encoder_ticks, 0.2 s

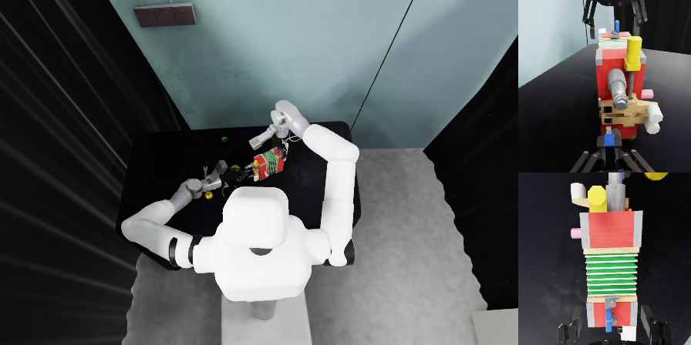R joints 108 11 -132 -55 42 4 69, 536 -89 164, 0 0 -100, 88 48 0, 71. L joints -47 48 81 -80 -54 -18 -25, 470 73 72, 46 -85 -26, -88 -47 -1, 13. Camera -193 4 1278, 48 0 -88, 0 -100 0
3280,2168,545,1425,2529,2090,2836,71,1513,2598,2967,1143,1439,1842,1760,13

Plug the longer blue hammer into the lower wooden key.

3273,2165,544,1432,2527,2088,2834,32,1513,2598,2967,1143,1439,1842,1760,0
